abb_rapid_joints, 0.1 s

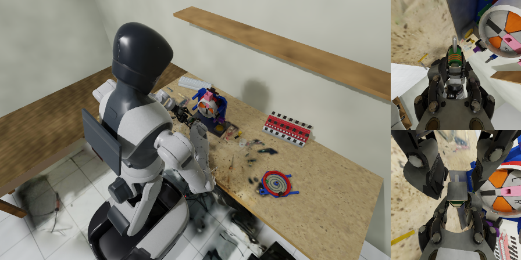R joints -70 -67 46 -105 -106 -31 28, 415 39 124, 53 64 -55, 79 -14 60, 38. L joints 68 -47 -50 -115 -82 41 20, 396 70 160, 43 -61 -67, 79 -11 61, 38. Camera -269 -590 1164, 47 43 -77, 67 -74 0
T_ROB_R: MoveAbsJ [-70.1,-66.6,46.2,-104.7,-105.5,-30.9,28.2], vmax, fine, tool0;
T_ROB_R: g_MoveTo 37.8;
T_ROB_L: MoveAbsJ [67.6,-46.7,-50.2,-115.0,-81.7,40.8,20.2], vmax, fine, tool0;
T_ROB_L: g_MoveTo 38.3;

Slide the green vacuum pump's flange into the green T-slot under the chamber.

T_ROB_R: MoveAbsJ [-77.7,-58.8,48.6,-106.2,-106.4,-22.6,15.1], vmax, fine, tool0;
T_ROB_R: g_MoveTo 0.0;
T_ROB_L: MoveAbsJ [70.1,-40.6,-53.8,-118.7,-84.3,40.8,17.8], vmax, fine, tool0;
T_ROB_L: g_MoveTo 38.6;
